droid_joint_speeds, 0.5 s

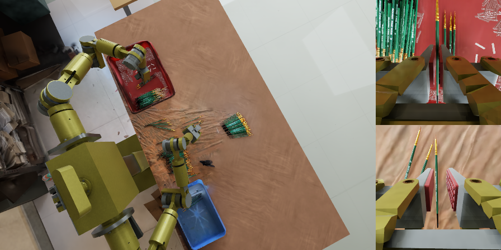R joints -53 112 -159 71 10 -90 -121, 516 16 53, 35 13 -93, 24 -97 -5, 16. L joints -127 -47 137 -114 -67 109 118, 353 439 92, -20 -3 -98, -12 99 0, 4. Camera 426 -26 1287, 4 7 -100, 89 -46 0

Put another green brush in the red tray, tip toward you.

[-0.03, 0.04, 0.01, -0.07, -0.06, 0.05, -0.03, 0.79, 0.03, 0.01, 0.01, 0.01, 0.03, -0.03, 0.02, 1.00]
